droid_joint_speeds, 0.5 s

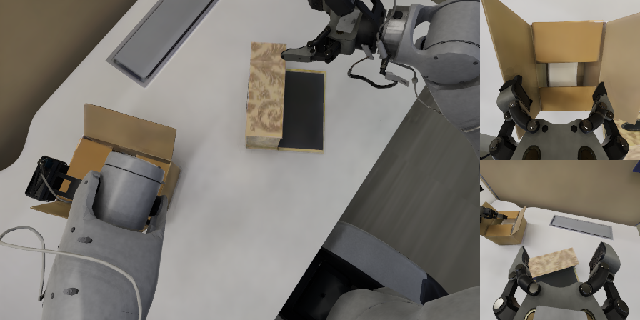R joints -94 -63 118 -127 -45 -18 50, 455 -345 309, 92 26 -30, 28 -96 2, 121. L joints -12 -85 30 -62 -69 57 -5, 586 74 155, 46 16 -87, 32 -95 0, 120. Camera 335 -21 771, 11 -17 -98, -81 -58 1

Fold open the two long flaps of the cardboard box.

[0.00, 0.00, 0.00, 0.00, 0.00, 0.00, 0.00, 0.00, -0.07, 0.09, 0.16, -0.21, -0.26, -0.11, 0.29, 0.00]
